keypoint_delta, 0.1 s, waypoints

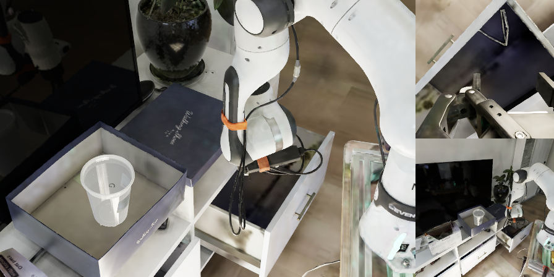R 154 1086 1026, 11 99 9, -97 13 -23, 68. Camera 1490, 0 68 73, 100 0 0

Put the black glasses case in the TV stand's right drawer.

R506421486508496489514500509
